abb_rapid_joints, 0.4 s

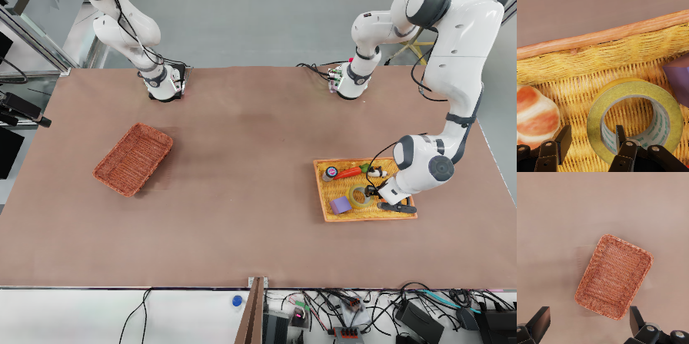R joints -3 0 -2 -84 2 83 1, 542 -555 514, -3 2 -100, -6 -100 -2, 84. L joints 0 30 -2 -109 1 140 6, 628 515 73, 1 1 -100, -15 -99 -1, 48. Camera 827 27 938, -34 -2 -94, 0 100 -2
T_ROB_R: MoveAbsJ [-2.8,0.0,-2.3,-84.5,1.8,83.2,0.9], vmax, fine, tool0;
T_ROB_R: g_MoveTo 84.2;
T_ROB_L: MoveAbsJ [-0.3,30.4,-2.3,-108.6,1.5,140.1,6.2], vmax, fine, tool0;
T_ROB_L: g_MoveTo 48.4;

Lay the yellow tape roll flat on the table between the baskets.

T_ROB_L: MoveAbsJ [-0.1,34.6,-2.5,-107.1,1.3,142.8,6.5], vmax, fine, tool0;
T_ROB_L: g_MoveTo 48.2;
